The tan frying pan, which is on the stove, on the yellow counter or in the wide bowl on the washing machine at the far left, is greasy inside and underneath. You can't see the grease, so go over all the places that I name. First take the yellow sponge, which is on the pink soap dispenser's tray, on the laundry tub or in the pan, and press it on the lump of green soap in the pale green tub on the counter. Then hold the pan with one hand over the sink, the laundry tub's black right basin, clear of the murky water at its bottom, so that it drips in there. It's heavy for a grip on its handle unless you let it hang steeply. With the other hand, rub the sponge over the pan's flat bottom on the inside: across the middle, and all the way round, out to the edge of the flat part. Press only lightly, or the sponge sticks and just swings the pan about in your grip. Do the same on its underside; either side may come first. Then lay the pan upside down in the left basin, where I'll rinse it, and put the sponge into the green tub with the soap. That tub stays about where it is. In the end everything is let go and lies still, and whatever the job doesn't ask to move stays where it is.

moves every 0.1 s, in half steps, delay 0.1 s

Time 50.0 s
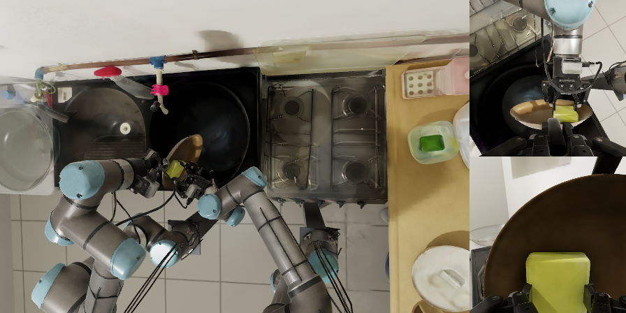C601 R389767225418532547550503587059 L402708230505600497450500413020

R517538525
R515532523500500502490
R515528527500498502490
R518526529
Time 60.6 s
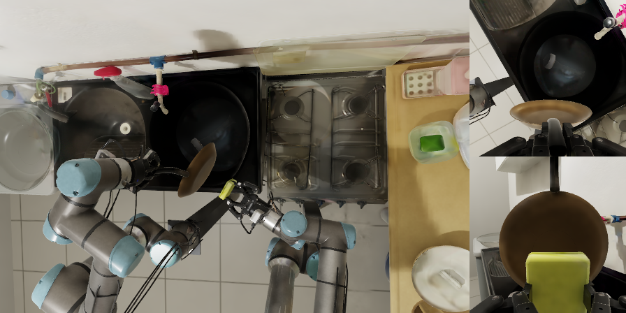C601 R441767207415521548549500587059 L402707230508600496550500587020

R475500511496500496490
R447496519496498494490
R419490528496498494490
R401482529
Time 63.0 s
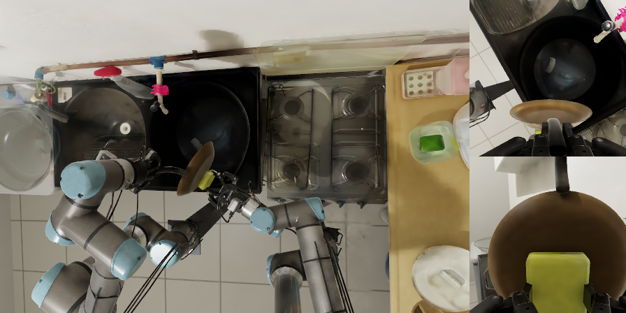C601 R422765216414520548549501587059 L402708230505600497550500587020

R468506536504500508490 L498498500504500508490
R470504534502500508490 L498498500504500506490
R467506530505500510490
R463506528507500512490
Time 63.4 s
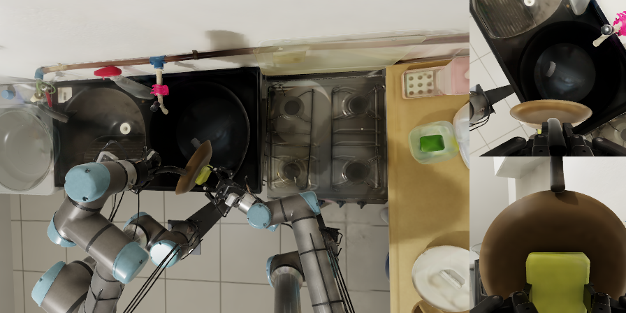C601 R418766221414516548549501587059 L402707230502600499550500587020

R461506526509500516490
R465506522509500514490
R465508520509500516490
R465510518509500516490
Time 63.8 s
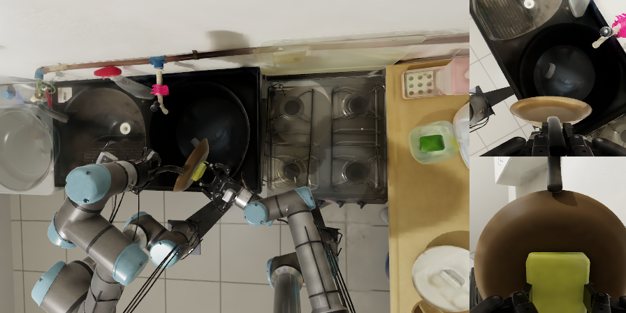C601 R413766224413509548549501587059 L402707230501600500550500587020

R461510518509500518490
R467510516507500516490
R476496509505500512490
R488482505504500508490
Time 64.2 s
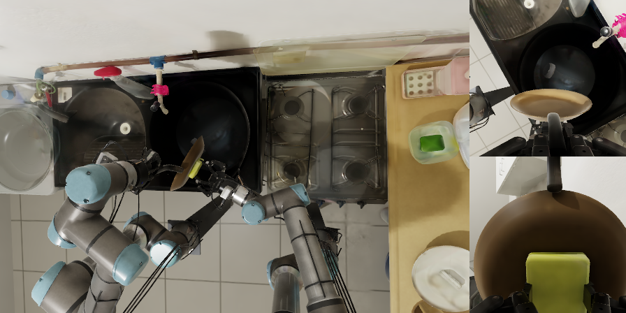C601 R409767227413501548548501587059 L402707230501600500550500587020

R496470500502500506490
R502460498
R504452496
R506450496502500504490
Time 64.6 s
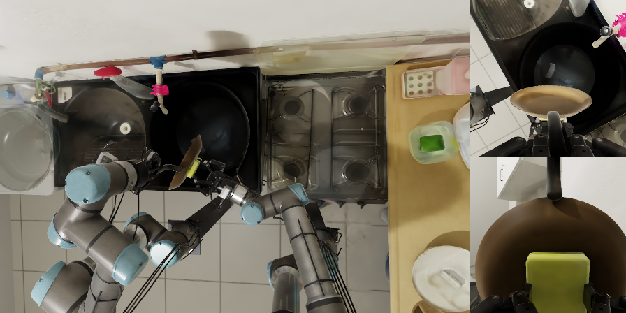C601 R408764227413499548548501587059 L402707230501600500550500587020

R506450496 L500500500498500498490
R506450496
R499466488
R491482478500498502490
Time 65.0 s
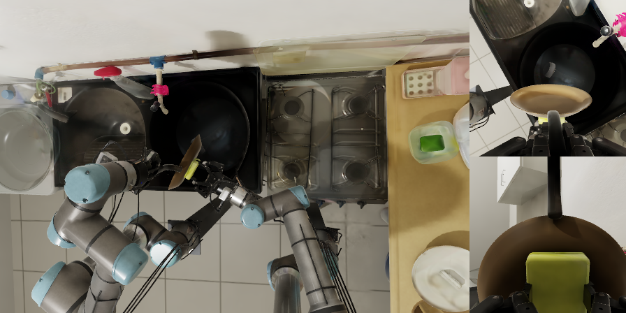C601 R409759226413497548548501588059 L402707230502600499550500587020

R484496471
R478506465500496500490
R476512461
R474516459 L500500500
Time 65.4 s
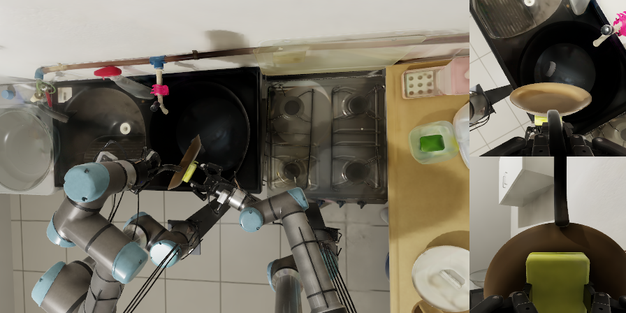C601 R407757224412496548548501588059 L402707230502600499550500587020

R474518457500496498490
R480516467
R481522473 L502500500500500498490
R483530479
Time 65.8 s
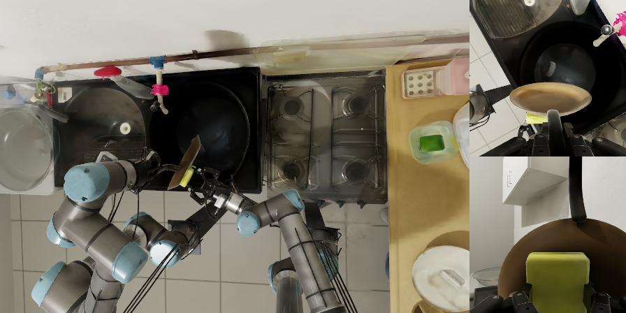C601 R404758219411497546546501589059 L402707230502600499550500587020

R481538481
R481542483
R481546483
R481546483500498498490 L500502500498500498490
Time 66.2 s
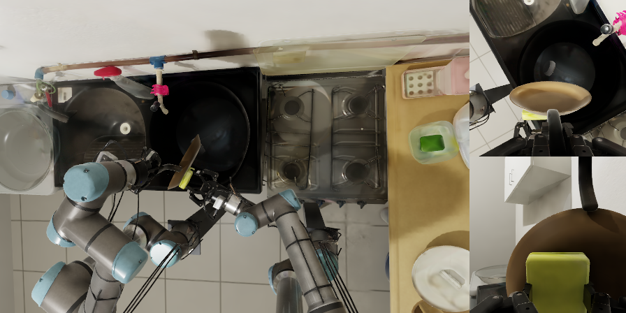C601 R402762217411497546546501589059 L402707230503600499550500587020

R483540487
R490540495
R494540504
R499542512498500498490
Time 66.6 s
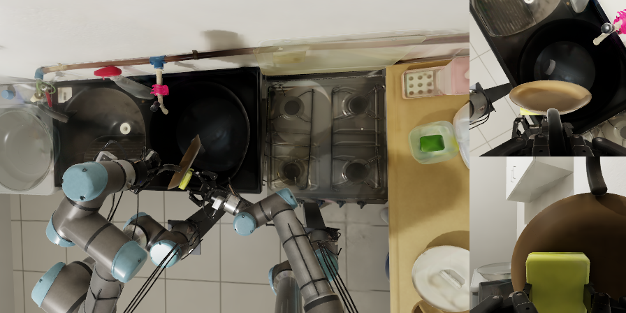C601 R400767216411497545545500589059 L402707230504600498550500587020

R501544518
R501546522
R503546522498502498490 L500498498500500498490
R503540518
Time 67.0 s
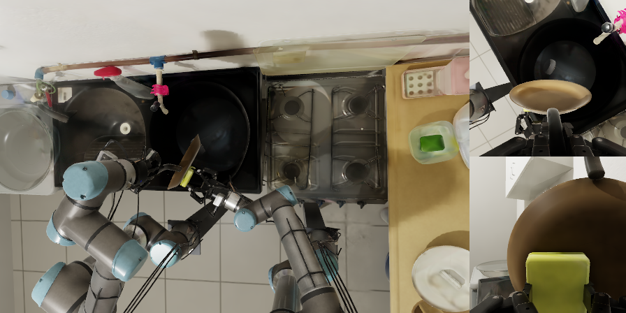C601 R400771217411498545545501589059 L402708230504600498550500587020

R507534524
R512528529500504498490
R514524535
R516520539
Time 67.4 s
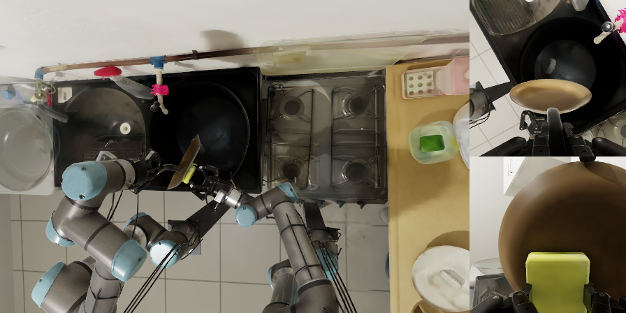C601 R400776221411499546546501589059 L402707230504600498550500587020

R518518541498504500490 L500502500498500498490
R518516543
R518516543
R514512535
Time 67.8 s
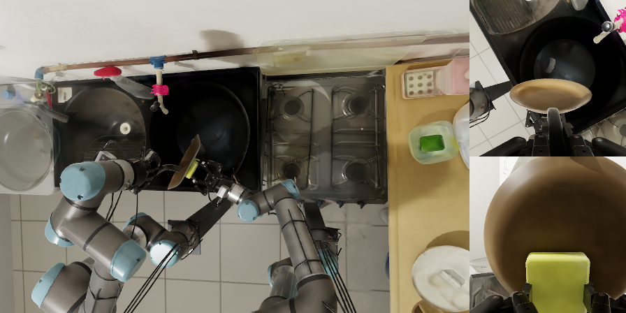C601 R402778225412499547547501588059 L402707230505600497550500587020

R516506533500504500490
R518498533
R522492537
R524488539
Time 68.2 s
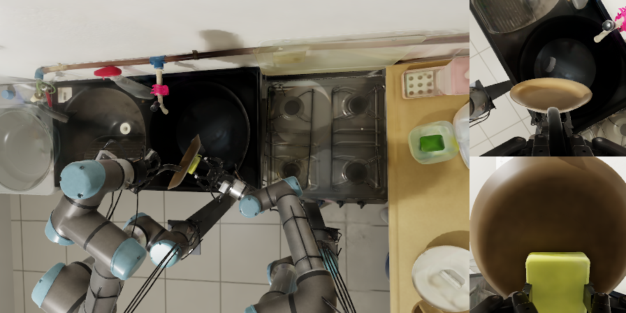C601 R404779230412499548548501588059 L402708230506600497550500587020

R526486539500504500490 L500498500500500498490
R526484541
R526482541500504502490
R520486531
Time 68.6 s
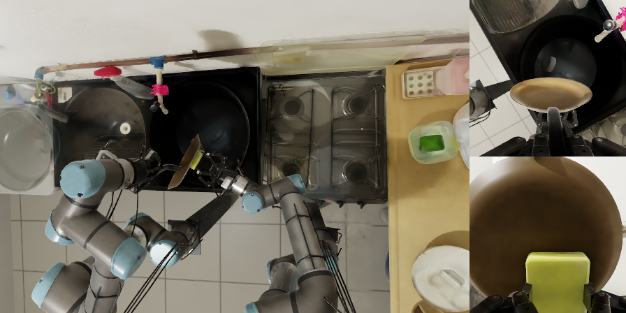C601 R407777234413499549549501587059 L402708230506600496550500587020

R519478525
R517472519
R517464517500502502490
R519460515 L500500500500500498490
